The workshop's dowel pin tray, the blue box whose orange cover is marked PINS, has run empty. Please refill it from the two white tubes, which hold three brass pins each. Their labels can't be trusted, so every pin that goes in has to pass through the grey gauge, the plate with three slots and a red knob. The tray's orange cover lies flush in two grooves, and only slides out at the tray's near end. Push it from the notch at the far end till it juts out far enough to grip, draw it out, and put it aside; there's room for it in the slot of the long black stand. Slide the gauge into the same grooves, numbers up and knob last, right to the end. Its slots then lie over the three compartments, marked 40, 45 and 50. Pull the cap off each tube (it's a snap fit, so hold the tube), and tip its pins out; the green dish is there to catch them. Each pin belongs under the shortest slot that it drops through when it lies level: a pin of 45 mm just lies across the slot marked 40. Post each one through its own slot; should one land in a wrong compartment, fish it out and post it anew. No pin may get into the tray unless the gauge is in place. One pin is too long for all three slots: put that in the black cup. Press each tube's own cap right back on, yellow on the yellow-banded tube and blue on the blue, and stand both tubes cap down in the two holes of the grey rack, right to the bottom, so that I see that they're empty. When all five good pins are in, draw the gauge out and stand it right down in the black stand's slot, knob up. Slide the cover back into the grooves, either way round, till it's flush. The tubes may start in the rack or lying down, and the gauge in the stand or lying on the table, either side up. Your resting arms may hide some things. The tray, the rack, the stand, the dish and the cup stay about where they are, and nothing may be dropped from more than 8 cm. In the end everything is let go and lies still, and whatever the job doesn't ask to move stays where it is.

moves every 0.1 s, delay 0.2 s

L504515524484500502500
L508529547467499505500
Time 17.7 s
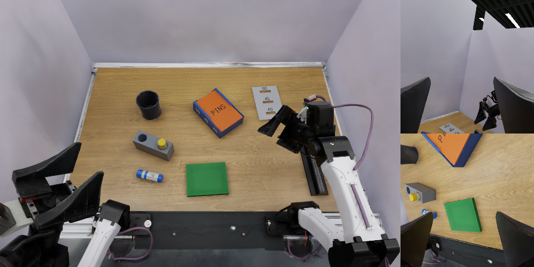C561 R557693354462565566576563481087 L444613297541425552567486427086

L510535554463499505492
L509534552465499504492
L508550552461498504491
L505559551458496504500
L505566551453494506494
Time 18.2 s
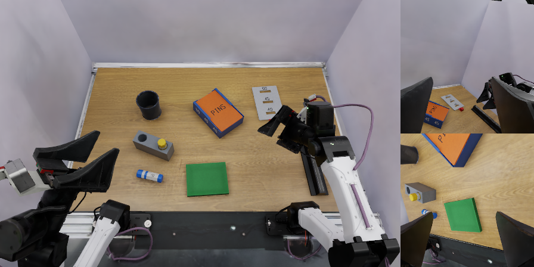C561 R557693354462565566576563481087 L449624314545452575569465436078

L506573553450492508500
L507577549450490510495
L507577543451489512500
L505586538447485519495
L490594543442475526500
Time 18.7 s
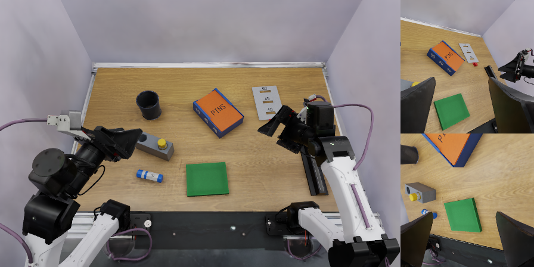C561 R557693354462565566576563481087 L458652333549515586576445466070

L492594541443477527495
L499591535445482525500
L501580529453485520495
L503569527460486516500
L503559525469487511494
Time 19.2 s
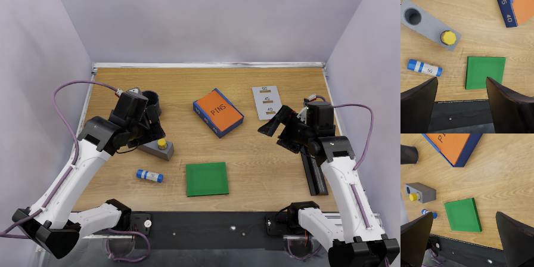C561 R557693354462565566576563481087 L461693352511586549596478519064

L505556524473489508500
L502535516485492503494
L500513512495495500500
L500493508503496497500
L500487508505497497500
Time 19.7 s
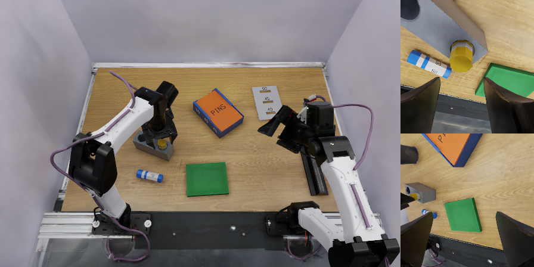C561 R557693354462565566576563481087 L463717359492599514595503532056

L500487507505497497500
L500487507505497497500
L500487507505497497500
L500487507505497497500
L500487506505498498500
L501488505505499498500
L501492504503500499500
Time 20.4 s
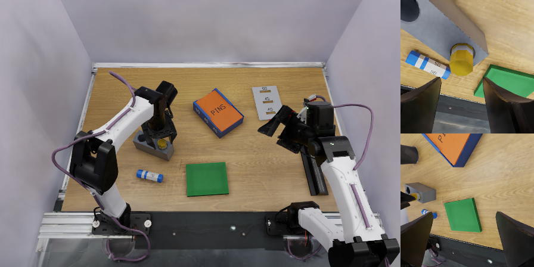C561 R557693354462565566576563481087 L463716360494599515594501534056

L500497502
hold
L499503499
L499503499
L499503499
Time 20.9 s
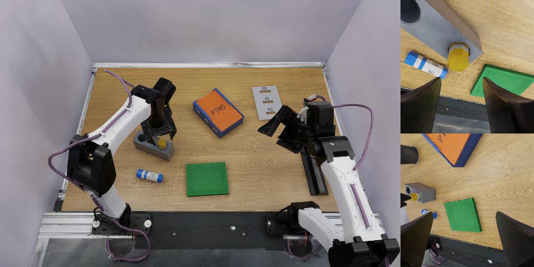C561 R557693354462565566576563481087 L463713361496598519594498534056

L499503499
L499503499
L499503499
L499503499
L499503499
L499502499
L499501499
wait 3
L497515504502500500500
L496530509503500499500
L495535508
L496533506
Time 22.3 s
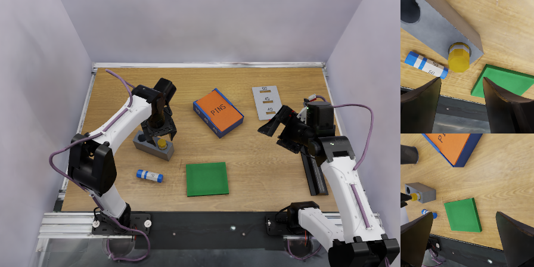C561 R557693354462565566576563481087 L463716362495598519594498535056

L499522505501502500500
L500516502
L499512500
L498510498
L498508498
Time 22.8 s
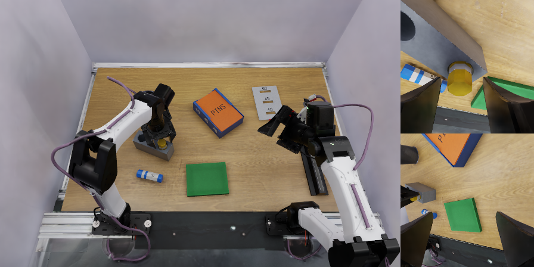C561 R557693354462565566576563481087 L462723363495598519594498535056

L498508497
L498508497
L498507497
L500503499
L500500501
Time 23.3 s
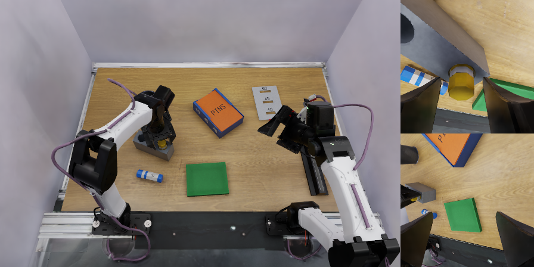C561 R557693354462565566576563481087 L461725362495598518594498534056

L500499501500500500460
L500499500500500500460
L500499500499500500460
L500499500499499500471
L500499499499499500471
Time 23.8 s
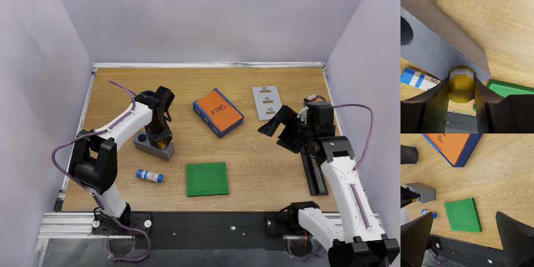C561 R557693354462565566576563481087 L461725362495598519594498534030

L500499500499499500471
L498480495498499501490
L496462490496500502490
L496445490496500502490
L496438489496499502490
L496440488497499501490
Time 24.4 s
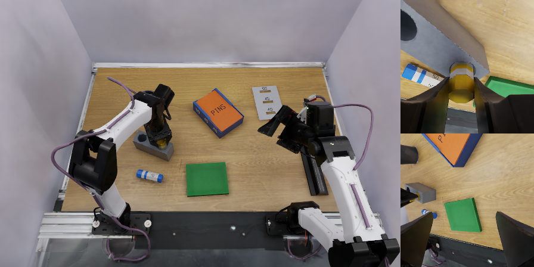C561 R557693354462565566576563481087 L461719362495598518594499534030

L497445488498499500490
L508455490503499494490
L519464493509499488490
R477506494482498515494 L544483489520501472490
R454512487463497531494 L566493485531503458490
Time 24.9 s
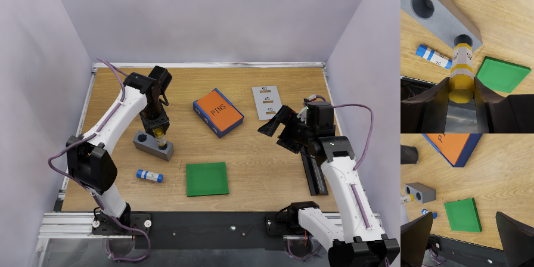C561 R557693354462565566576563481087 L462701362496598519594497534030

R443512483450497539490 L580499487537506448490
R441510480443497541494 L589493501541509442490
R449496479445499538491 L590476521542510440490
R455482481449502535495 L587464527542511440490
R459475488451504533491 L580447519542514441490
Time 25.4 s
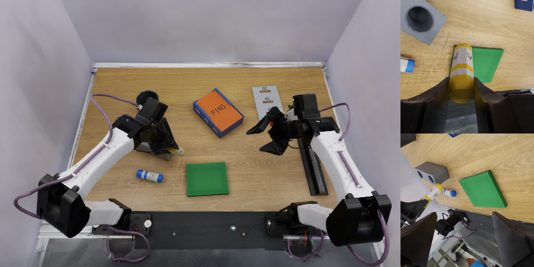C561 R543702353438573529552566446074 L477710351537582544584450522030

R460476492449506531494 L575430507543517439490
R459481496452506527490 L562422491542520442490
R458484500456507524494 L550419477540521445490
R464490497472503516491 L535437474530518459490
R472494494486500509495 L523454475520513472490
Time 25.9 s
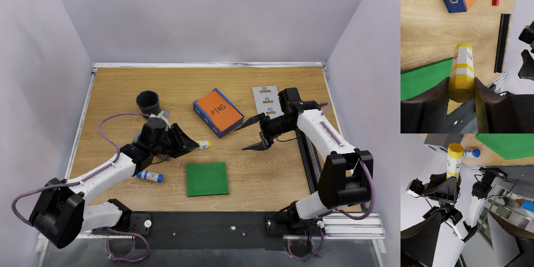C561 R530701354418557498528539412060 L494710353571543556554416497030

R483495494494499506500 L515458483515510480490
R490496493496499505500 L512460491512507485490
R495496493496500504500 L510463494511505487490
R495495493496499504500 L509467493509505489490
R496494492496499504500 L508470493508505490490
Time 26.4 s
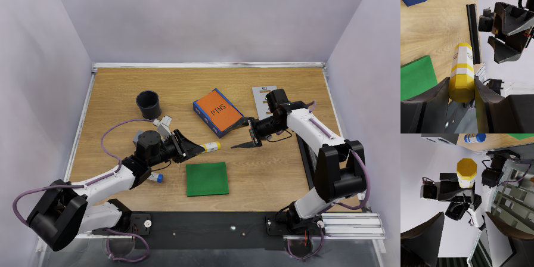C561 R524701354415553495525532409056 L497707348580525554539409485030

R496493492496498504500 L508471493508505490490
R496494492497498504500 L507474494508504491490
R497495493497499503500 L506480496506503493490
R499497495 L504487499504501496490
R500497497 L502492501503500498490
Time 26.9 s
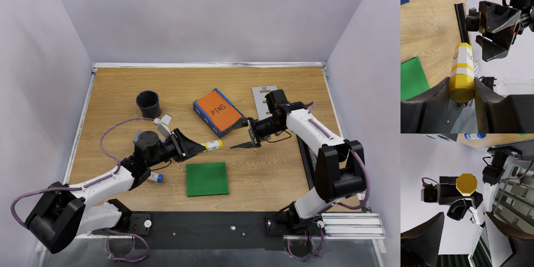C561 R523700353414550493525531408056 L499701346584517552532407480030

R500497499 L501496502
L500498502
L499499502
L499500502
hold
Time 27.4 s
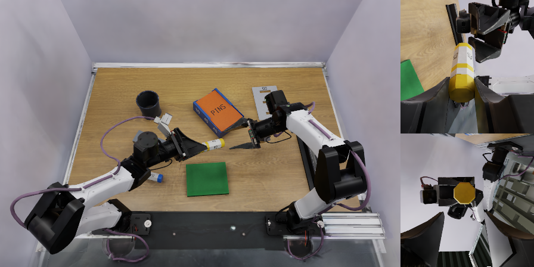C561 R523699353413549493525531408056 L499699346585514552529407477030

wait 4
R486506502501501500500
R471512503502502501500
R468515502
R474514506504502500500
R486509510504503499500
R492509509504503498500
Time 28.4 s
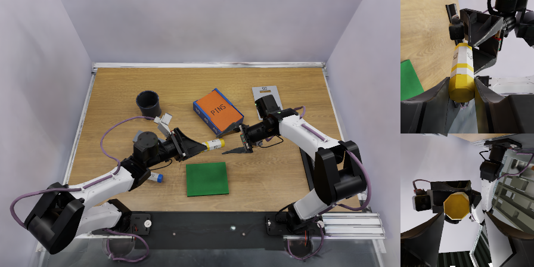C561 R515703349413547489527527408056 L499699346585514552529407477030

R496510507503502498500
R498510506502502497500
R500508507503502498500
R500508507503502497500
R500508506503502498500
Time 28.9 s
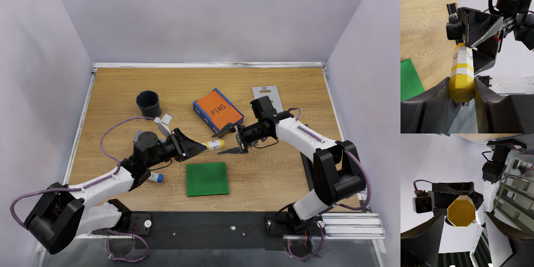C561 R513703350412547490525529408056 L499700346584515551530407478030

R500509506503502497500
R500508505502501498500
R500505504
R500504503501500499460
R500503502500500499460
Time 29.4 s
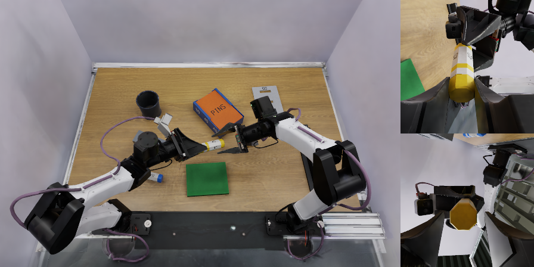C561 R513704351413549493525530408056 L499700346584515551530407478030

R500502501500500500460
R500501501500500500471
R500501501500500500471 L501498500
R500501501500500500471
L501498500500500499514
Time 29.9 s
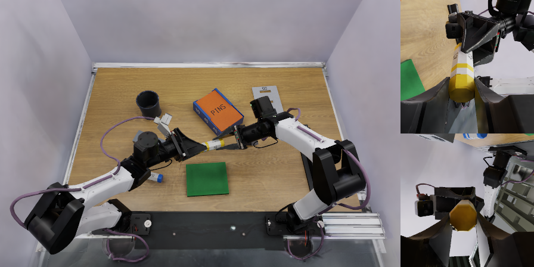C561 R513704351413549493525530408030 L499700346584515552530407478030

L500498501500500499508
L500497501501500499507
L500500500
R500498499
hold
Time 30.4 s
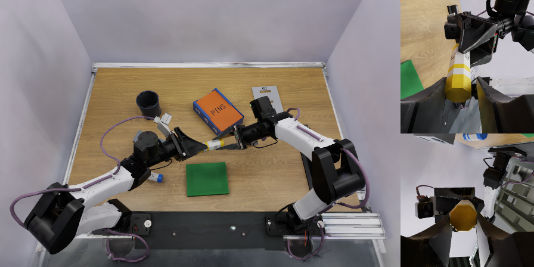C561 R513705351413549493525530408030 L499700347584515552530407478038

hold
L494498497500501499500
L487496494500502500500
L488496493
L491499493
R501502500 L496504494
R502503501 L498507495498502501500
R502503501 L498507495498502501500
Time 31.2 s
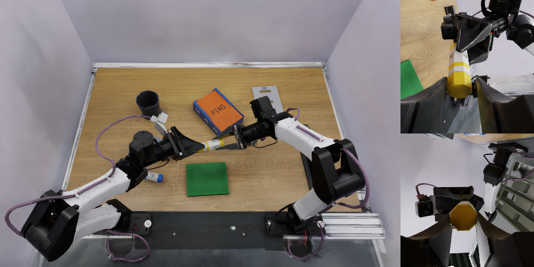C561 R512704351412547492525530408030 L497697346584513552529407476038

R502503501 L498507495498502501500
R502503501 L498507496498502501500
R501502501 L498506496
R501502501 L499506496498501501462
L499505496498501500462
L500502496499501500470
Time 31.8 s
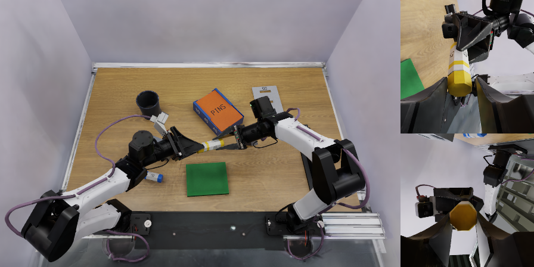C561 R512704351413549492525530408030 L496698346585514551530408476031

L501502497499501500470
L501501498499501500470
R504506506501503497490 L500500498
R509512511501506494490
R510514512501506493490 L499499498500501499490
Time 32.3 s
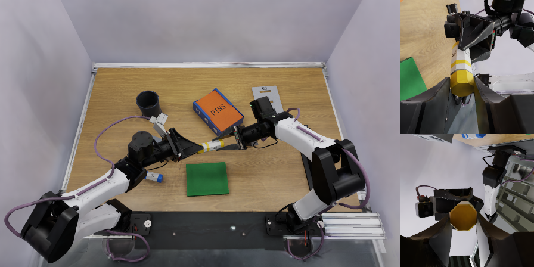C561 R513705351413549492525530408030 L496698345585514551530408476031

R511515512501507492490 L498497497
R510513512500506493490 L498495497
R509511510500505495490 L499493496501502498490
R506508507499504497490 L498493495501502498490
L495500498499500501490
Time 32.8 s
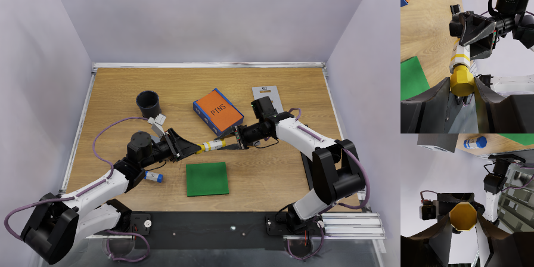C561 R515709354418557499522530407030 L495698345585513551529407476031

R494489492497496508490 L490507498496499503490
R488480486496492513490 L485512497494498504490
R488478485497492514490 L482514500494496505490
R489478487497492514490 L484515502494495505490
R491480488497493512490 L489519504493495505490
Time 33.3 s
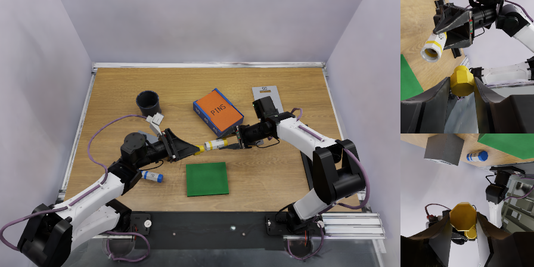C561 R516710354419558499522530407030 L492692341588507547524407470031

R491482489498493511490 L492523505492495506490
R492484490498494510490 L494524506492496506490
R492484491498494509490 L495523507493495506490
R492485491498494509490 L495521508494495506490
R492485491498494509490 L495521508494495506490
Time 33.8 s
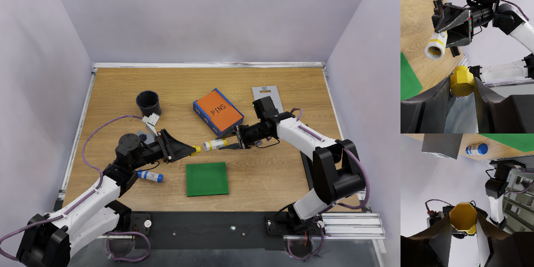C561 R516709354417556498522529407030 L490691340588507547523407471031

R493486492498494508490 L495520507494495505490
R494488493499495507490 L496516507496496504490
R496490496499497505490 L497509505498497503490
R498493498500498504490 L499502504
R499495500 L500498502
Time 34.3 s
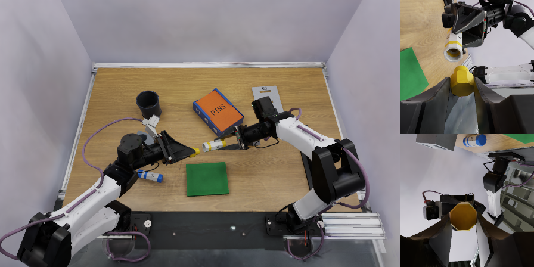C561 R514706352414551493525530408030 L489697342586515549529407478031

R499498501 L501496501
L501495500
L501495500
R500502501 L501495500
L501495500
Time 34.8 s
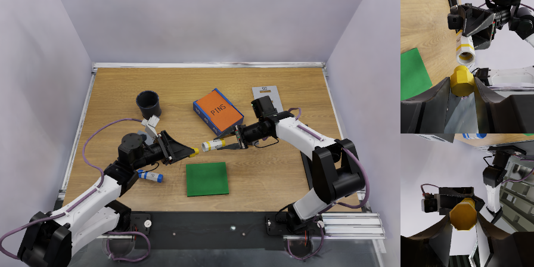C561 R513705351413549492525530408030 L489698342585516550530407478031

L501495500
L501496500
L501496500
L501496501
L501496501
L501496501
L501496501
L501496501
L501496501
L500497500
L501497500
R510523492518486503490 L493496497500499499490
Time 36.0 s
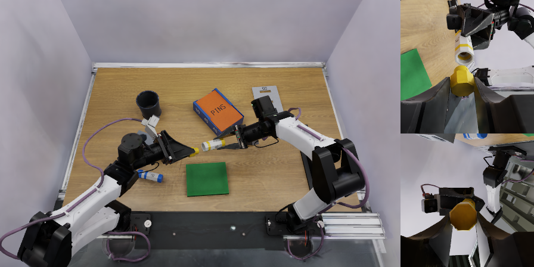C561 R513705352413548493525531408030 L489697342585515550530407477031

R518545483536471507490 L486493494
R521568482546462505490 L486494494
R522579484549459503490 L491500493
R517565489544465502490 L498508493496502501490
R512553493539472500490 L499512495495502502490
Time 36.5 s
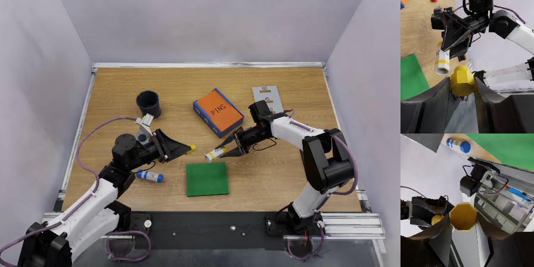C561 R516721348416551483548556432030 L486692342584510553528408473031

R508530496525484500490 L499511495495502502490
R504514496512493499490 L499511495495502502490
R503506495504497499490 L499510496496501501490
R503504495 L499507498
R504503497511500489490 L499505499
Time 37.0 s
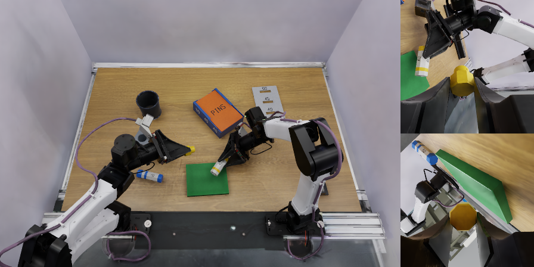C561 R518733347419556481558571461030 L486694341585512551528407476031

R505503499521502480490 L499505499
R504499498526502477490 L499505499
R504492502528503478490 L499505499
R506493507525504480490 L500504499
R508499506522506480490 L500503499
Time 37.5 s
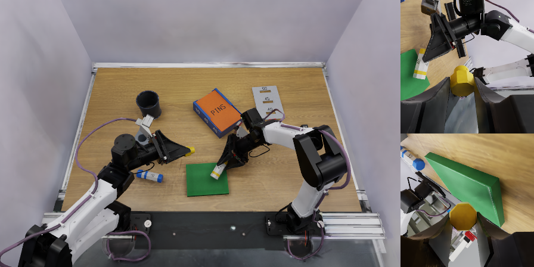C561 R517731344430571492570568478030 L486694341585513551528407476031

R509501504521505480490
R508499503521505481490
R506496502516504487490
R505497501510503492490
R507500502505503495490
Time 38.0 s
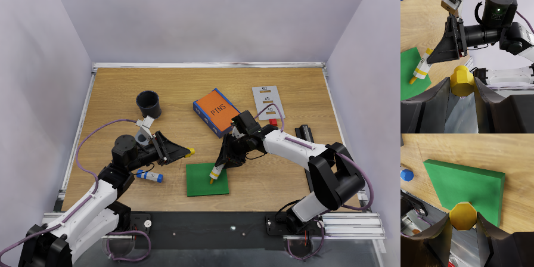C561 R516729343444582511582557494030 L486695341585514551529407477031

R508503501502503496490
R512495504508503491490
R516488506513504486490
R517482508516503484490
R515477511517503486490
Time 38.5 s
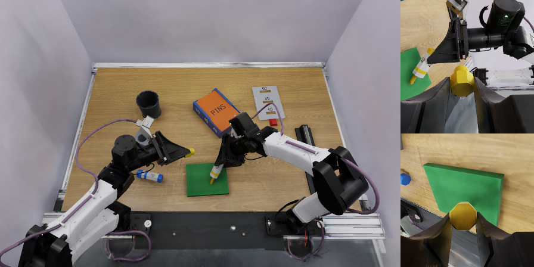C561 R517729343449585517585552496030 L486695341585514551529407477031

R510478513515503490490
R507483510511502494490
R506489507508501495490
R507492507506502496490
R507493507505502497490
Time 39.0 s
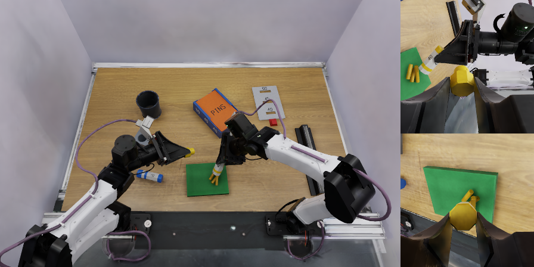C561 R517723344457586527589545502030 L486695341585514551529407477031

R506492507505502497490
R501493503486502513490
R495493498468502528490
R495496499456503537490
R495502497451503539490
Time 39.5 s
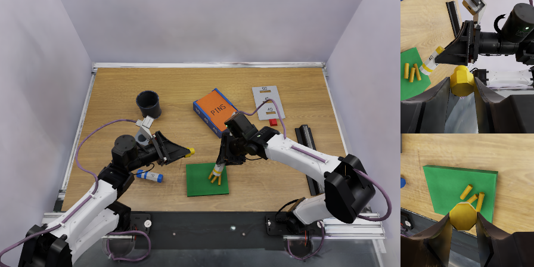C561 R518722345451585521586551497030 L486695341585513551529407477031

R491499494452503538490
R490492495454505538490
R491478500454513531490
R492466505452520524490
R491445511453529512490
